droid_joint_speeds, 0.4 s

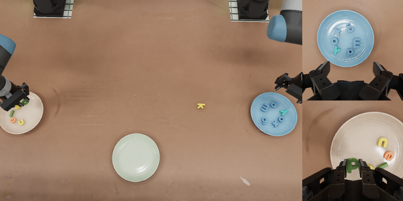R joints -194 -67 112 -135 -90 -62, 562 -531 69, 1 0 -100, 74 -67 1, 22. L joints -191 -79 110 -120 -90 23, 534 562 159, -1 1 -100, -56 -83 0, 85. Camera 876 51 1055, -32 -3 -95, -3 100 -2

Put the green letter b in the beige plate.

[-0.02, 0.11, 0.03, -0.15, 0.00, -0.02, 1.00, 0.00, 0.00, 0.01, 0.00, 0.00, 0.00, 0.00]
